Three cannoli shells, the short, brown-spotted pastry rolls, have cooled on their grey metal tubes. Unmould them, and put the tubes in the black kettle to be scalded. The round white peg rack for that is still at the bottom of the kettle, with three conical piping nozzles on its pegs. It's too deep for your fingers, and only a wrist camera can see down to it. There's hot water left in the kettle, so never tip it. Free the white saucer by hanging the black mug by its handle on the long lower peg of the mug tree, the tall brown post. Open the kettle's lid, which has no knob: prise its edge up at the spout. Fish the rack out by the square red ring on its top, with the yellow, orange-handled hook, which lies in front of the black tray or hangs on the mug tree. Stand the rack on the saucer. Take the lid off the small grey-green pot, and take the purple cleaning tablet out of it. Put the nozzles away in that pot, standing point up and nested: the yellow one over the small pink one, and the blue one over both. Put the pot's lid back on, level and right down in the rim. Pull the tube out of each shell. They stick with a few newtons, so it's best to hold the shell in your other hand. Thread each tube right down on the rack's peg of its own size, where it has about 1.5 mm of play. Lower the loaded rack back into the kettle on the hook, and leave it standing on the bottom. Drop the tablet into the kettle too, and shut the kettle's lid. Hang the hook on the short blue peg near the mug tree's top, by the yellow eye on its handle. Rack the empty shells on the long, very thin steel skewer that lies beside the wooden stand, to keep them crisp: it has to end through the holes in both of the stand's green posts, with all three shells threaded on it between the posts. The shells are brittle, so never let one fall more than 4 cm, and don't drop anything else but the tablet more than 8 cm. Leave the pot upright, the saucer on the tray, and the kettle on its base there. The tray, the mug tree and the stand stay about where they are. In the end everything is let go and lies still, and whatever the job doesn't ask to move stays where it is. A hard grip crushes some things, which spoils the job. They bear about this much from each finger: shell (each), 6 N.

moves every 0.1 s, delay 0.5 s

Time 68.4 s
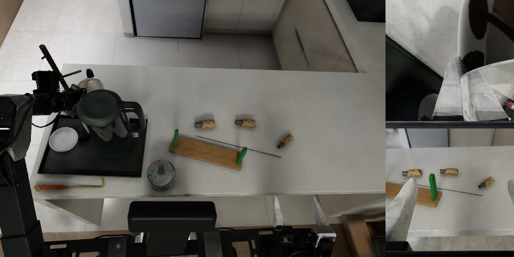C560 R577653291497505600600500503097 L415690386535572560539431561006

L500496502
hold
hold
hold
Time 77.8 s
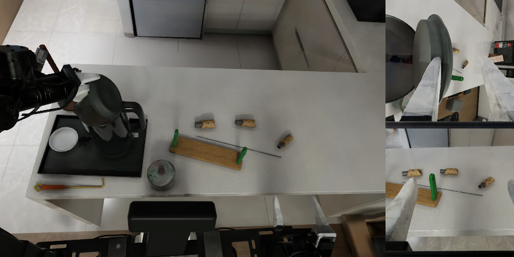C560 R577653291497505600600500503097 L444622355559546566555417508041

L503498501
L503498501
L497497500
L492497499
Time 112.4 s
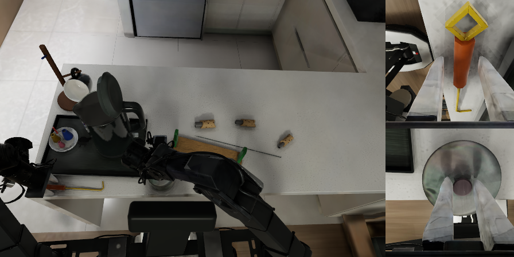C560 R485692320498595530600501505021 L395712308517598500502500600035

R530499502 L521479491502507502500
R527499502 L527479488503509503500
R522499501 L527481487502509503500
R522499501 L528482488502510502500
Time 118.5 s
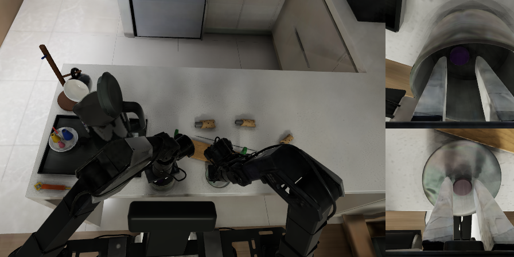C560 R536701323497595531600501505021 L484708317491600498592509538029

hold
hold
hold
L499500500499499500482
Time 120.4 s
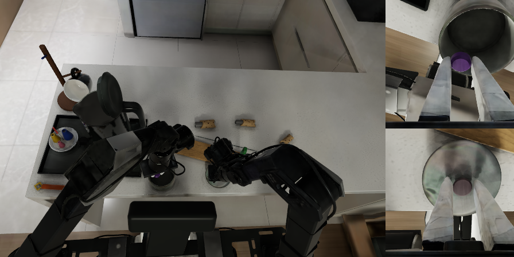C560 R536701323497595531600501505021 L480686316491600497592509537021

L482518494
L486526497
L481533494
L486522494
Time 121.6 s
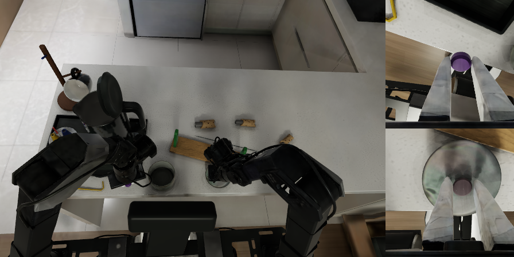C560 R536701323497595531600501505021 L458702310492600498592508538021

L499508500
L498508500
L498508499
L498506499
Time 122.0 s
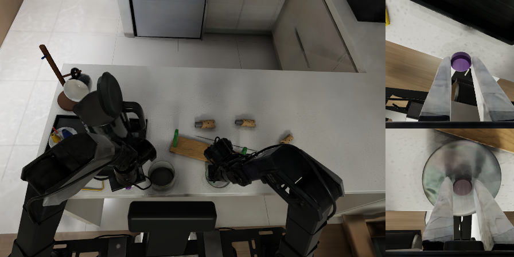C560 R536701323497595531600501505021 L458707309492600498592509538021

L498503499
hold
hold
hold
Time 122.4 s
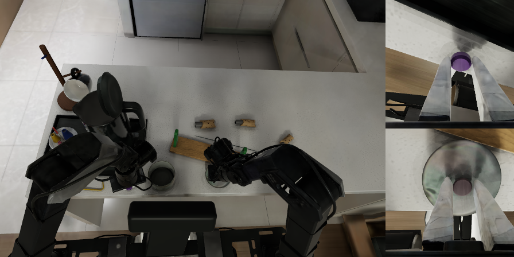C560 R536701323497595531600501505021 L458710310492600498592509538021

L499499500500501501514
L500499500500501501512
L502490500501501500508
L505481500
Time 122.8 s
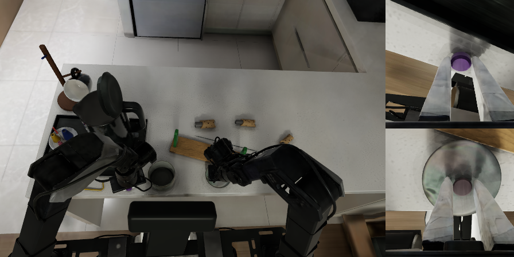C560 R536701323497595531600501505021 L457711309491600497592509538021

L500478500
L496480499
L487487494
L481491490502500500500
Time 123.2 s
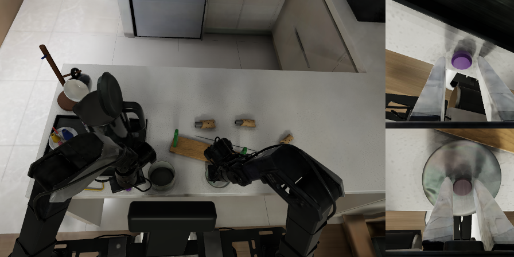C560 R536701323497595531600501505021 L457710309490599497592511537031

L472494485503499501500
L468494482
L466495481502500500500
L465495485503500500500
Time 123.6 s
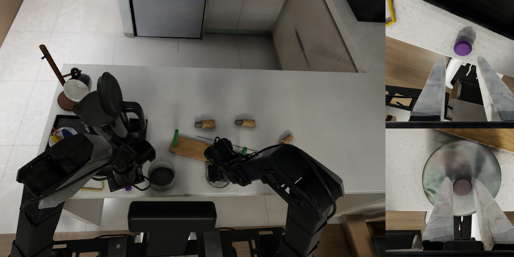C560 R536701323497595531600501505021 L456703308491600498593509537031

L463494487504499500500
L462494488504499501500
L476496492
L476495498502499500500
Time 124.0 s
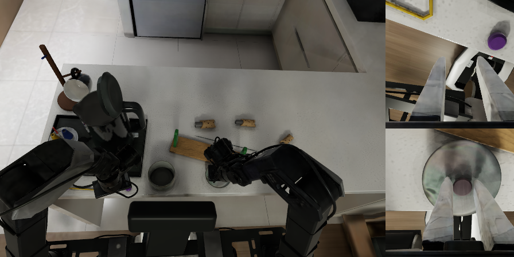C560 R536701323497595531600501505021 L445702302490600502593508537031

L470494503503500500500
L462492503505498500500
L476495502503498500500
L477495507503497500500
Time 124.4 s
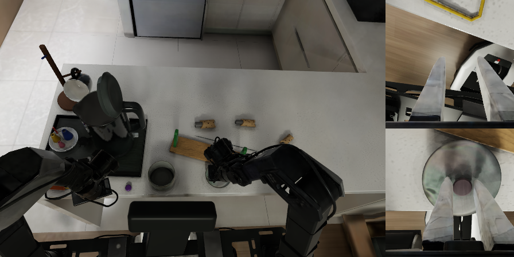C560 R536701323497595531600501505021 L432700297489599506592508538031

L473493514504500500500
L466492518506498500500
L479494511504497499500
L481494514504497499500
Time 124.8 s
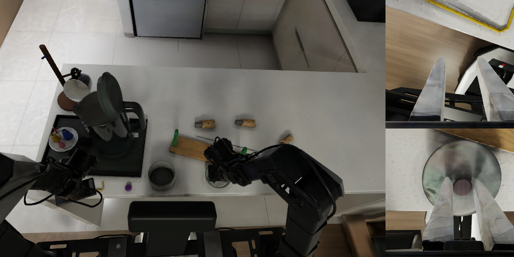C560 R536701323497595531600501505021 L421698299489599510592506538031

L478494520504500500500
L471492527505499500500
L475493531505498500500
L478493534504498500500
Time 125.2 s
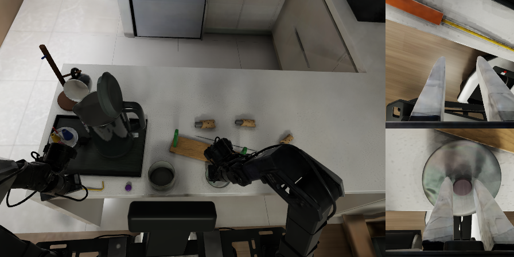C560 R536701323497595531600501505021 L410696303489598515592505538031

L482494534503499500500
L487495537503499500500
L492495538503500500500
L495496537503501500500
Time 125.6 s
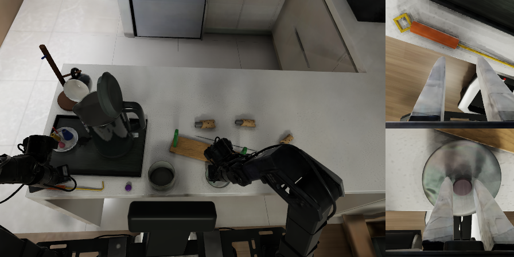C560 R536701323497595531600501505021 L402693311488597520592503538031

L496497526
L498497521502500500500
L499497519
L500497520
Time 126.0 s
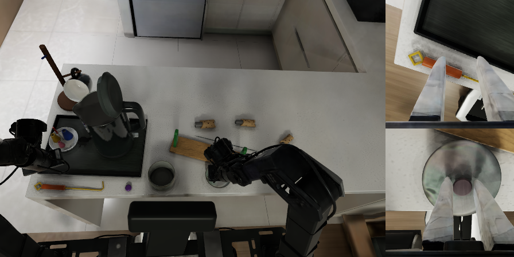C560 R536701323497595531600501505021 L396691325488596524592502538031

L501498517
L501499513501500499500
L501499511
L501499510
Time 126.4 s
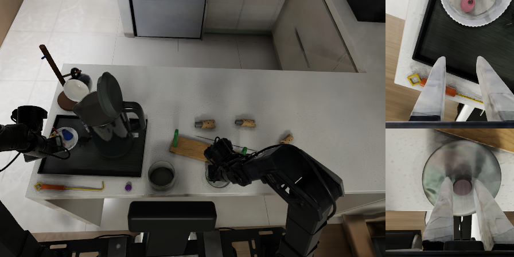C560 R536701323497595531600501505021 L395690334487596527592502538031

L501498510
L501499509501500500500
L501499509
L502499506
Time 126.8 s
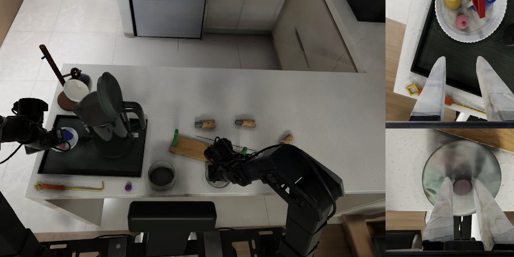C560 R536701323497595531600501505021 L394690339488595527592501539031

L502499504
L502499501
hold
hold
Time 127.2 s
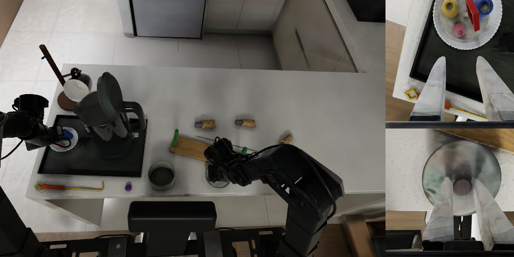C560 R536701323497595531600501505021 L394690341488595528592501539031

hold
hold
hold
L497512504500500500492
L495521507500500500492
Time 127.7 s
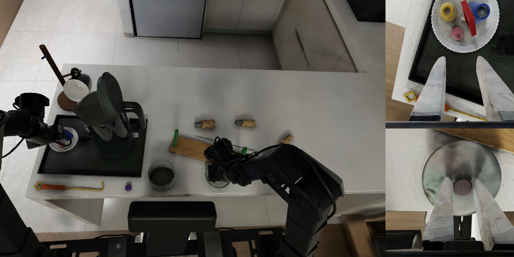C560 R536701323497595531600501505021 L394689342488595528592500539031

L494526506500500500495
L495523502
L496514501
L497511501
L497510502
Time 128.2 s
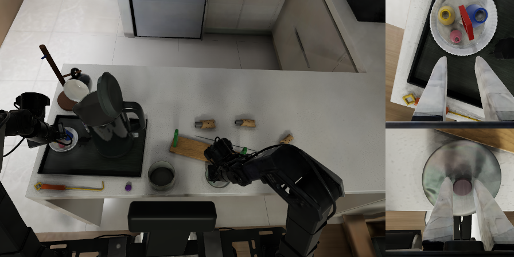C560 R536701323497595531600501505021 L394692345488595530592500538025

L498511501
L498510500
L498509500
L498508500
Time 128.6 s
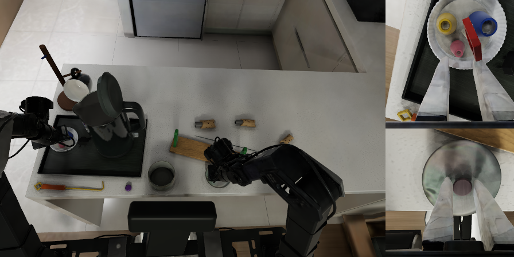C560 R536701323497595531600501505021 L393698346488595529592500538024

L498509500
L498506500
L498503499
L499501499
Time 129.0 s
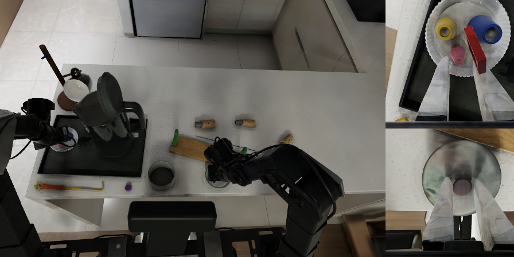C560 R536701323497595531600501505021 L392702347488595529592500538024

hold
hold
hold
hold
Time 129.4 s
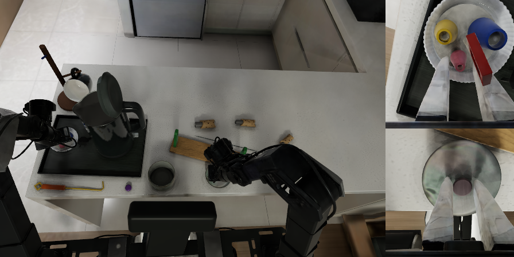C560 R536701323497595531600501505021 L392704347488595529592500538024

L499500499500500500483
L499500499500500500483
L500500499500500500491
L500500500500500500495
L500500500500500500495
L500500500500500500495
L500492500
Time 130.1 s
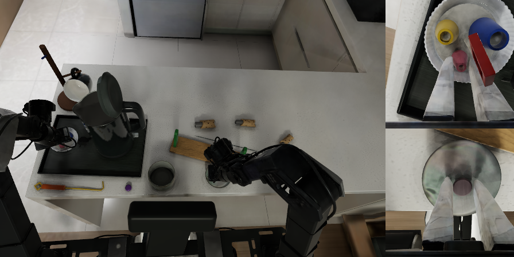C560 R536701323497595531600501505021 L392704347488595529592500538012

L500485501
L499476500
L497468502
L496467499
L496469496
L506476487
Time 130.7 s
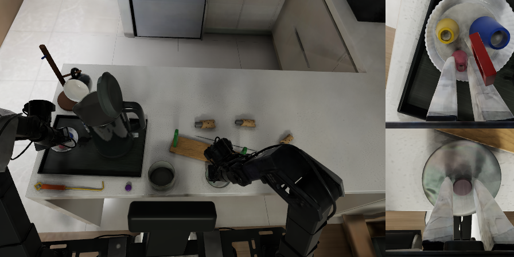C560 R536701323497595531600501505021 L392703346488596527592501538012

L516481481
L524486476
L528488474
L528488473
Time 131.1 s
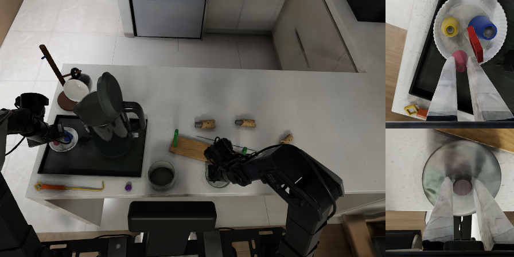C560 R536701323497595531600501505021 L391692345488595528592500538012

L518492483
L518492484
L522492480
L528489474
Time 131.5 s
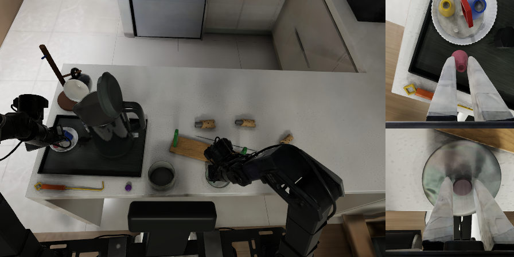C560 R536701323497595531600501505021 L398686337488595529592500539012

L519491482
L519491483
L523491479
L529489474
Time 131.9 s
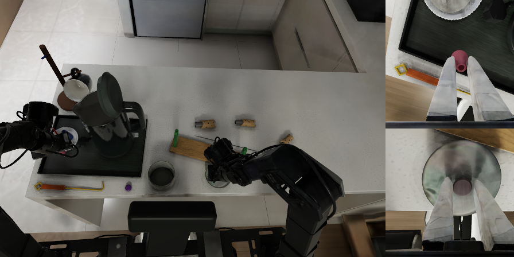C560 R536701323497595531600501505021 L406683330488595528592500540012

L520491483
L522493486
L527493485
L535493482
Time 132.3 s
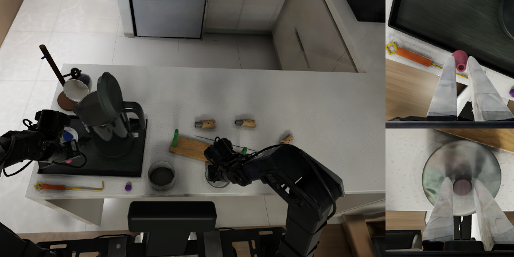C560 R536701323497595531600501505021 L414680322488595528592500540012

L524493490
L526496494
L532499495
L541501493
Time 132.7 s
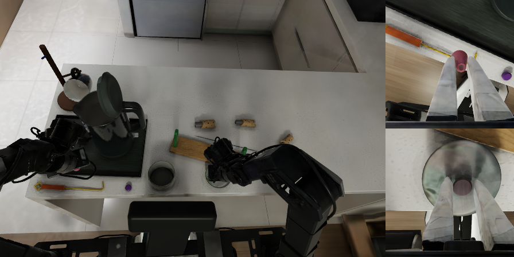C560 R536701323497595531600501505021 L423677315487595528591501540012

L528501496
L527502500
L532504504
L540507504
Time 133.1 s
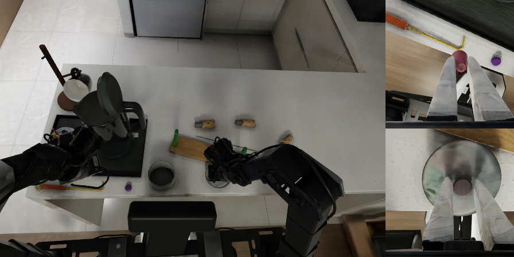C560 R536701323497595531600501505021 L434676311488595529591499540012

L528505503
L527505505
L532506507
L539509509
